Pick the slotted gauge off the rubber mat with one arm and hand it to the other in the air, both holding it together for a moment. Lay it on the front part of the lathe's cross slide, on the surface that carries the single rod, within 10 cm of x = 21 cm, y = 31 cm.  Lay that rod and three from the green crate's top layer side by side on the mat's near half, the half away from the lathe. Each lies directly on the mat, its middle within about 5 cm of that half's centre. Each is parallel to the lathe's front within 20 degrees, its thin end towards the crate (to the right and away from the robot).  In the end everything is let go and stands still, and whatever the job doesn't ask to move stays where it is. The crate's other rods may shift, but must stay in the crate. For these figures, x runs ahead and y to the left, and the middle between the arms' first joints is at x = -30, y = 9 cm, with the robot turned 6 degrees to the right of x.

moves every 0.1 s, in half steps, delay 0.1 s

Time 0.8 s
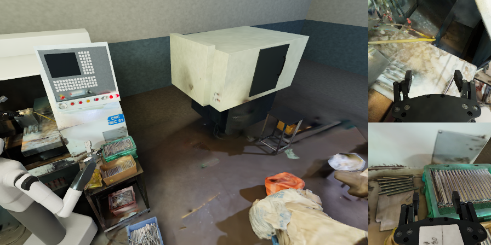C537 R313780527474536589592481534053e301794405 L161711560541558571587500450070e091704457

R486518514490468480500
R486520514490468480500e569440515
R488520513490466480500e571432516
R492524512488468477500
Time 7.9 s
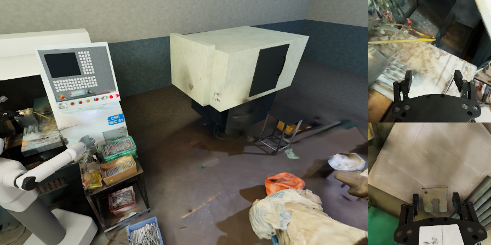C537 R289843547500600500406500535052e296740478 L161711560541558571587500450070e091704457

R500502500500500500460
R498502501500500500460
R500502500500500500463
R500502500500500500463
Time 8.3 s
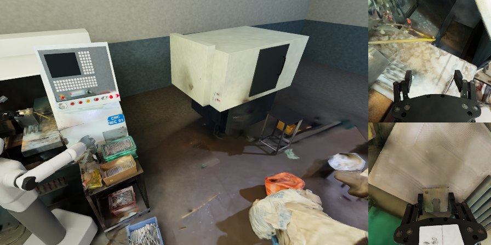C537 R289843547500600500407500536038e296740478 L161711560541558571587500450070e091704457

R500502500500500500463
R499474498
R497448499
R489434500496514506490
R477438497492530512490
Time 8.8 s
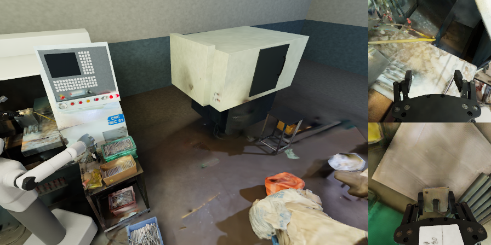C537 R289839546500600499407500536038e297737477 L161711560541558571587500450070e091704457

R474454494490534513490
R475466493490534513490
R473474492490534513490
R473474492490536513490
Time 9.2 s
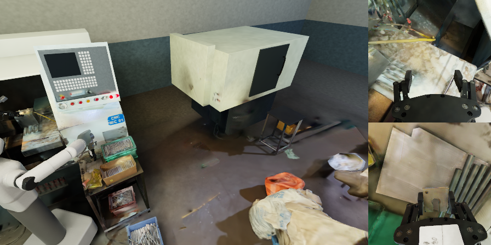C537 R282829544488599492420495559038e299734477 L161711560541558571587500450070e091704457

R472474490488536513490
R472474490488534513490
R472474490490534513490
R472474490490534513490
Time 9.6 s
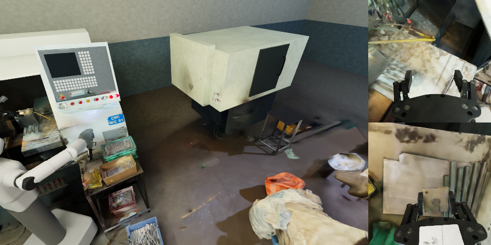C537 R277824542477597489436494576038e300733476 L161711560541558571587500450070e091704457

R472474490488534513490
R472474490488534513490e513478490
R472474490489534515490e515474489
R476476490489534511490
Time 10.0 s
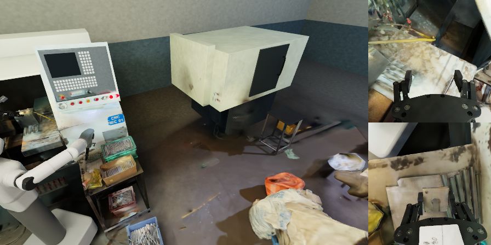C537 R270819539464592488458495591038e303731474 L161711560541558571587500450070e091704457

R476476488489534511490
R471474488490534513490
R471472488489534515490
R469474489489534515490
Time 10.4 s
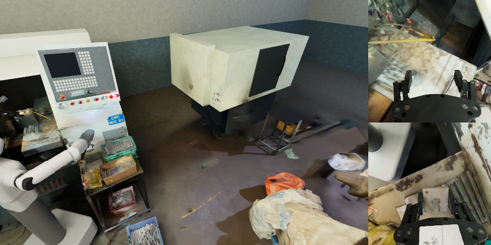C537 R264815537454588491483501599038e308728470 L161711560541558571587500450070e091704457

R470474491488534513490
R469472489488534513490
R469470489489534515490
R471470486489532515490
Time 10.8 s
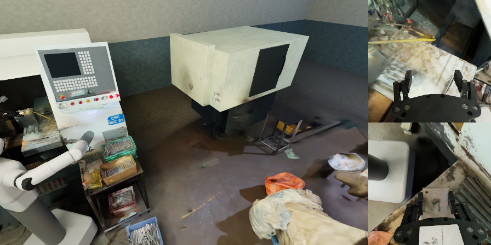C537 R257809535442581498512511599039e314727465 L161711560541558571587500450070e091704457

R471468486489532515490
R469466487487532516490
R469464487488532518490
R468464485486532519490
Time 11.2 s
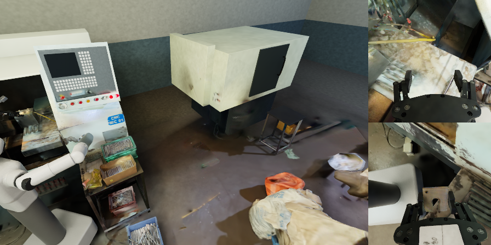C537 R250803533434575506534522592039e320726459 L161711560541558571587500450070e091704457

R469462483484530519490
R467462483485528521490
R467458483486526523490
R468456481486526523490
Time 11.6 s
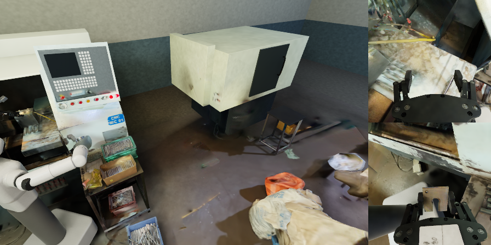C537 R244795530426565514548538579039e324728452 L161711560541558571587500450070e091704457

R468452481484524524490
R467448479483522527490
R468444481484520528490e519524466
R469442478484518530490e516526465
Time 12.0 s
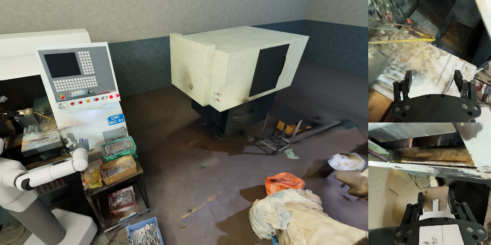C537 R237787527419555520553554566039e328729446 L161711560541558571587500450070e091704457

R471436477484512535490
R473434477486508534490
R475430480488504535490
R476430479489500537490
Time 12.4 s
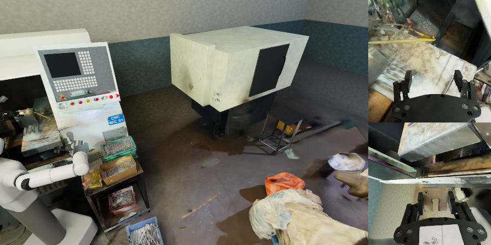C537 R231774522410537523543573553039e331733441 L161711560541558571587500450070e091704457

R481428480492496538490
R483430479494494537490e501524493
R486432482496490538490e498528501
R490434480496486538490
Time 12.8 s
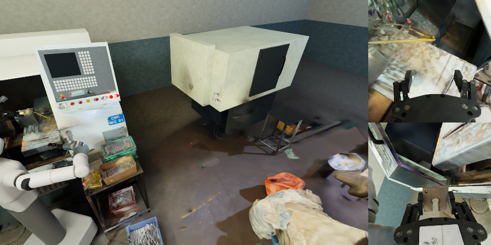C537 R226757517402510518517586549039e331736439 L161711560541558571587500450070e091704457

R491436484497484536490
R491436484499482535490
R489436485499482535490
R489436485499482535490
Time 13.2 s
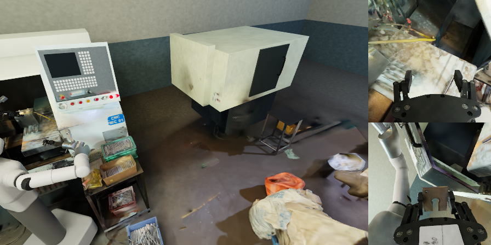C537 R225745514401487507492587548039e330740442 L161711560541558571587500450070e091704457

R491436482500482537490e481534527
R491436482500482537490e478540526
R491438482500482537490
R491436484499482535490
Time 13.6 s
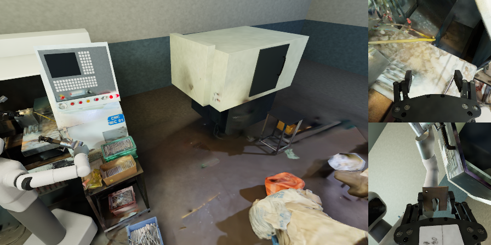C537 R223732510408462495463582545039e326745447 L161711560541558571587500450070e091704457

R491436484499484535490
R491436482501484534490e466548527
R492448486501486528490e466554523
R496458491499488524490
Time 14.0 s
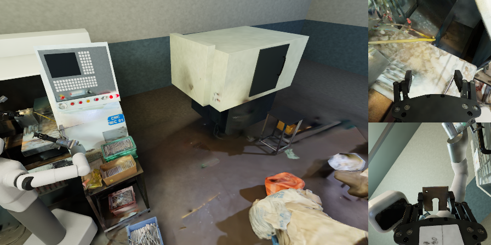C537 R221717506423439483438568538039e320752454 L161711560541558571587500450070e091704457

R500478496500494515490
R499492498
hold
hold
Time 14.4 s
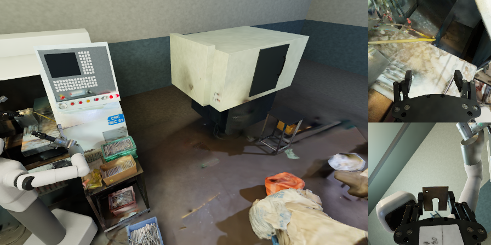C537 R221714505429432480430563535039e317756456 L161711560541558571587500450070e091704457

hold
L506498500502502499500e500500500
L524494501507506495500e499500498
L547486498511514491500e499502498
L568480491516522487500e498502496
L587476481522530485500e498504494
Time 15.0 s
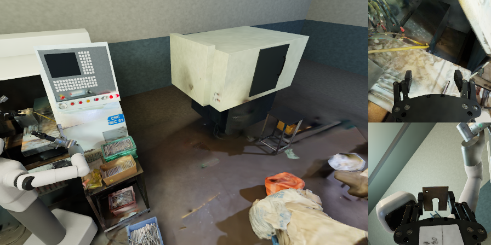C537 R221713505429432480430563535039e317756456 L168708560549551571583499444070e091704456

L603476466526538485500e496506495
L611474443530546488500e496506495
L614480419530554490500e495506493
L611488396532560493500e497506493
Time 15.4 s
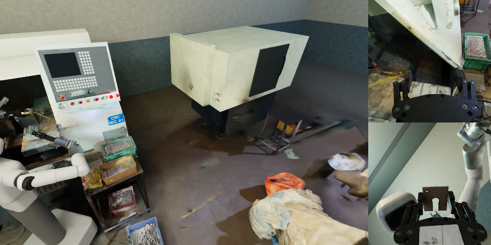C537 R221713505429432480430562535039e317756456 L186703554570534563566504425070e090705456

L600504376532564498500e498506494
L584516362530564500500e496506495
L563528359528562504500e498506494
L545536367525556507500e498504496
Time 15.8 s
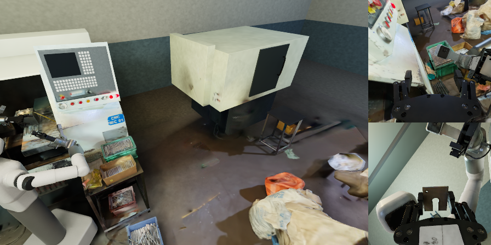C537 R221713505429432480430562535039e317756456 L209703525594519527521525406070e090706454

L528538385520546507500e498504496
L515532410515536505500e498504496
L507520448508522503500e500502500
L501508482503508503500e501500502
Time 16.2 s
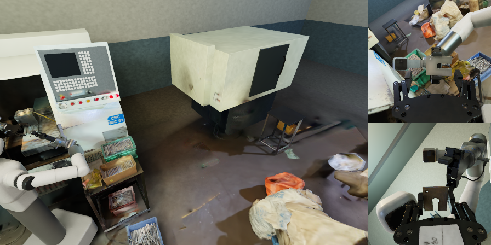C537 R221713505429432480430562535039e317756456 L214709505598521501492538408070e089707454

L500502496
hold
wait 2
R487494501
R477488503
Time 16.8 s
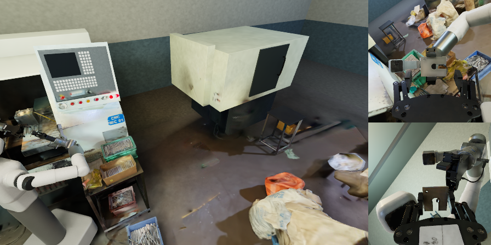C537 R221713505429432480430562535039e317756456 L215710503597523498489539409070e089707454

R482490499
R486490497e489524500 Le496518510
R486490497e487530499 Le494522511
R487490495
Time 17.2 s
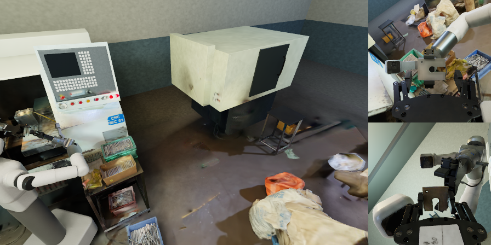C537 R217711506429432480431563536039e315758458 L214710503597523498489539409070e089708455

R492494497
R492492497
R490492496
R489490494e491516499
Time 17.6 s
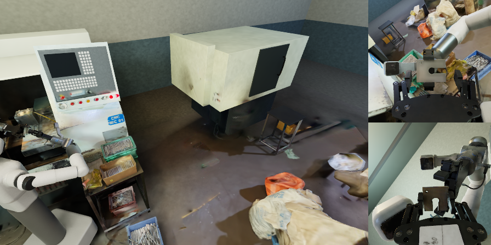C537 R216710505429432481430562535039e314760458 L215710502597523497489539409070e089709455

R489490494e489520500
R494496496 Le497514508
Le499512507
L500500500499500498460
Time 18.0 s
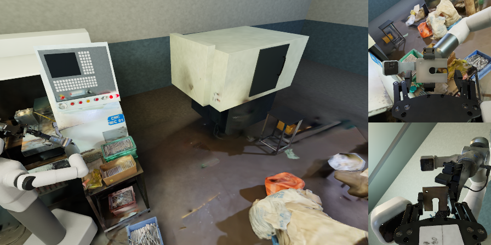C537 R214708505429432480430562536039e312762458 L215710503597523498489539409070e089710456

L500500500500500500460
L499500498500500500460
L501500497500502500460
L501500497500502500460
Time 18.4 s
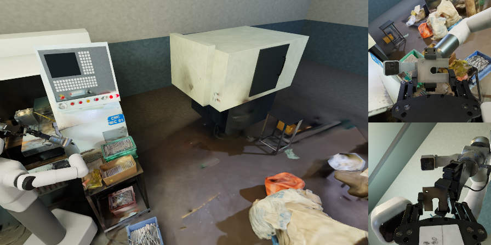C537 R214708504429432480430562535039e312762458 L214710503597522498489539409050e088711456

L501500497500500500460
hold
hold
hold
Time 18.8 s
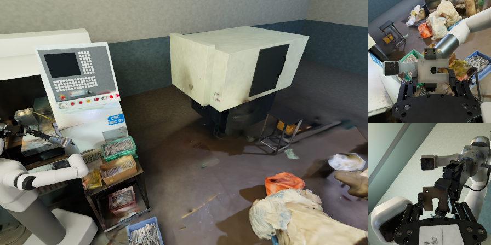C537 R214708504429432480430562535039e312762458 L215710503597522498489539409050e088711456

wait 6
R500500500499500498529
R500500500499500498529
R500500500500500500525
R502498499501500502508 L498498505
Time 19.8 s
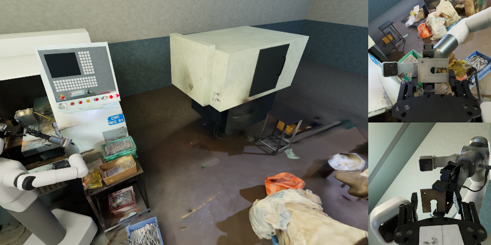C537 R214708504429433480431563535061e312762458 L215710502597523497488539409050e088711456

L498498505
L499500503
hold
R514510503
R525520507
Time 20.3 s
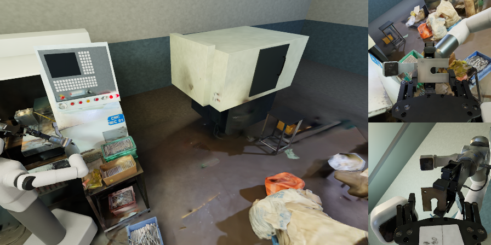C537 R214708504429432480430562535065e312762458 L215710502597522497489539409050e088711456

R526526511
R514516507
R510512504e496518491
R514514503e495520489
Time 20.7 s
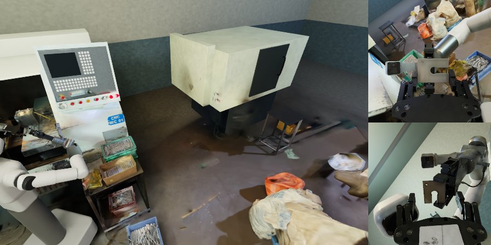C537 R218712505429432480430562535066e313763456 L215710502597522498489539409050e088711456

R515512505
R510510504
R510510504
R512512504
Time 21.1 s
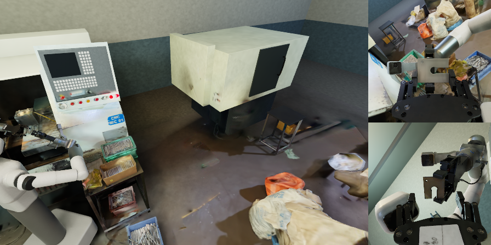C537 R220714506429432480430562535066e313766455 L215710502597522498489539409050e088711456

R512512504e496516491
R508508503e495516493
R503502503
hold
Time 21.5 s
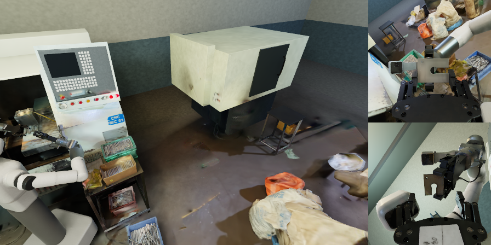C537 R222715507429432480430562535066e312768454 L215710502597522498489539409050e088711456

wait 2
L499496509497496499490e500498500
L496486536492486497490e502496499
L489474572487472495490e503494501
L476466605481458495490e503492501
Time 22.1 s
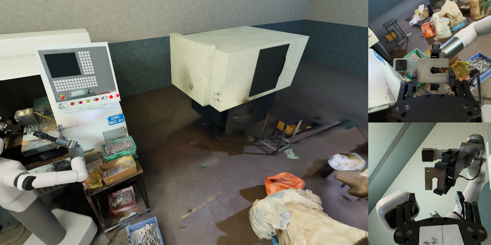C537 R222716507429432480430562535066e312768454 L214708508598521504496535407050e088711456

L461466626476446495490e504490500
L442472638474440495490e504488500
L425482637471438499490e504486500
L406494630468436502490e505486502
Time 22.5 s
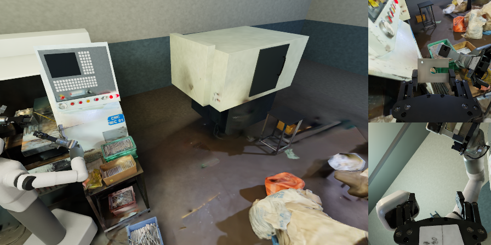C537 R222716507429432480430562535066e312768454 L204703534590522539535517408050e089709456

L394508611468440507490e505486502
L387516588470444510490e504486500
L387520566470450512490e504486500
L395522543473458513490e505488502
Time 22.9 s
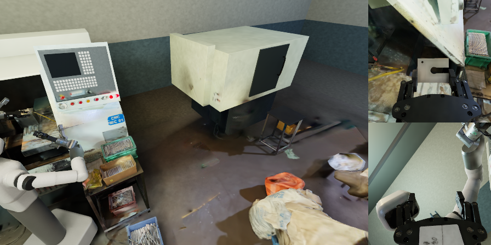C537 R222716507429432480430562535066e312768454 L182706556564539566571501430050e090707456

L407520526478466515490e505490502
L423516512482474514490e504490500
L444510506487484510490e504492500
L468504502492490508490e503494501
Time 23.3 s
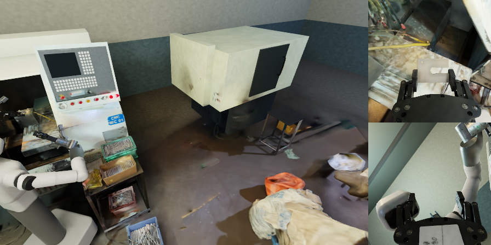C537 R222716507429432480430562535066e312768454 L163711560544556571585500448050e091705457

L490500502e503496501
hold
hold
hold
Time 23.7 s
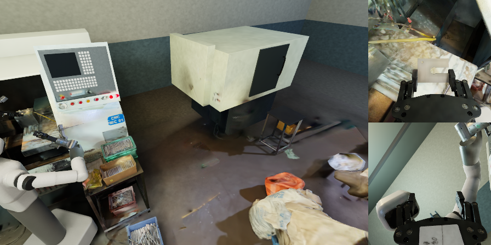C537 R222716507429432480430562535066e312767454 L161711560540559571587501450050e091704457

hold
R489510509506502493500
R476518516510504487500
R463524526516504481500
R453532532522506474500
R451534538523508473500
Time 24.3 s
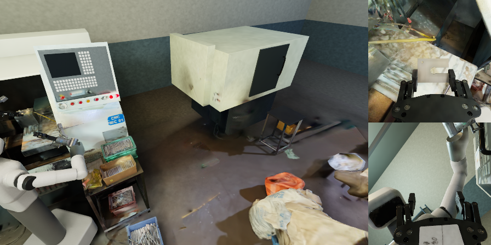C537 R217720509423440478437566541066e310766458 L161711560540558571587501450050e091704457

R451534538523508473500e467480542
R471518523515504483500e476492525
R471514523514504486500
R459528532521506478500
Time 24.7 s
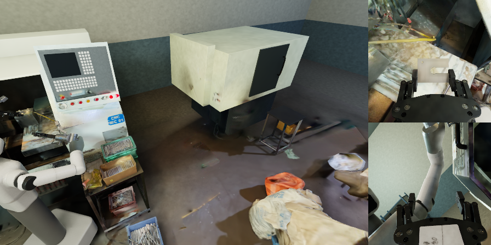C537 R207728517412461474453569555066e304762465 L161711560540558571587501450050e091704457

R470516521515504485500
R468516522515504483500
R457534533521506476500
R468518522515504485500
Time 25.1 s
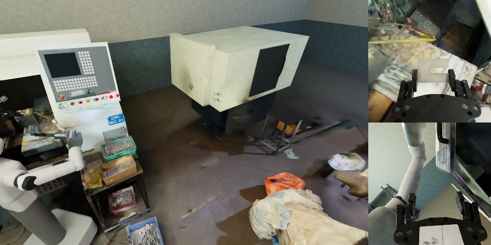C537 R200734522406477474465568565066e300757470 L161711560540558571587501450050e091704457

R470516521513504484500
R461532531520508475500
R454534534525506472500
R454532536525506472500
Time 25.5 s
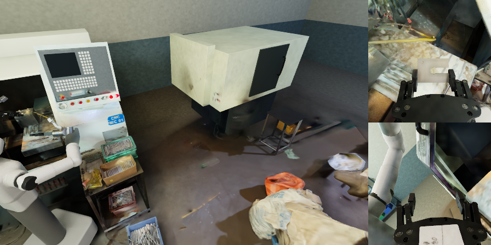C537 R193740528403496476479563574066e296752475 L161711560540558571587501450050e091704457

R457532537525508472500
R459532536525508472500
R463532537525506470500
R465532536525506470500
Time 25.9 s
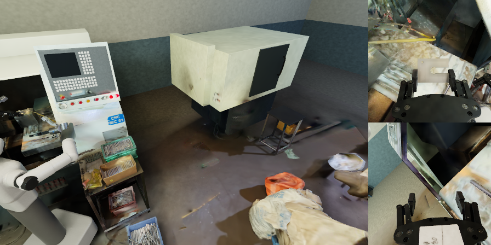C537 R184748536403519483495552585066e289744480 L161711560540558571587501450050e091704457

R470528536525508472500
R473530535523506473500
R477528533525506472500
R478528535525508470500
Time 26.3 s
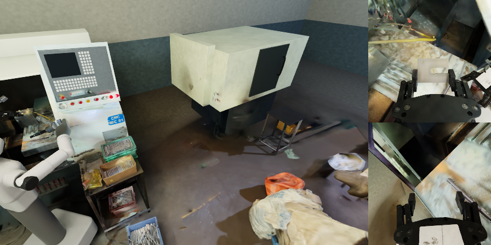C537 R179755543409541493509536593066e283737483 L161711560540558571587501450050e091704457

R481526534525506470500
R484524530522506474500
R491514521515504483500
R495512515512502487500
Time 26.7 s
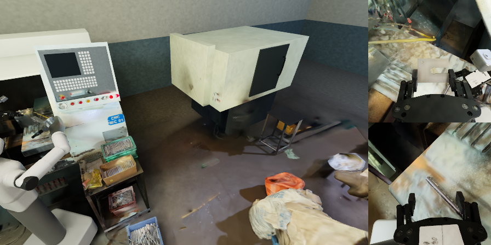C537 R175760550418558505519518596066e277732484 L161711560540558571587501450050e091704457

R497512519512504487500
R493512516512502487500
R494510511508502488500
R495506509507502491500
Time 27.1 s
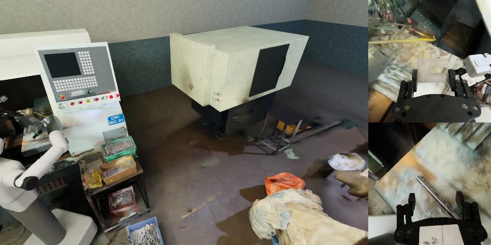C537 R174763553424564512522509597066e274729485 L161711560540558571587501450050e091704457

R498506510506502493500
R498508510508502492500
R496508510507502491500
R496506506506500493500
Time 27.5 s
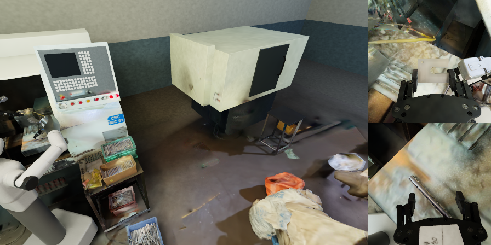C537 R174764556428567516525504597066e273728485 L161711560540558571587501450050e091704457

R497502503
hold
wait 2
R499504498
R498510496
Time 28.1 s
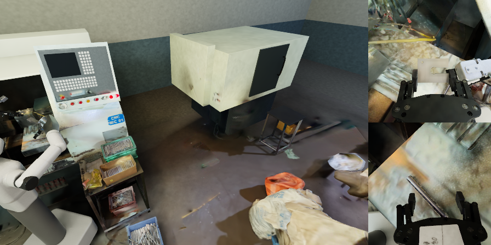C537 R173765556430569518525501597066e271728485 L161711560540558571587501450050e091704457

R498512496
R499512498
R498512496
R498512496
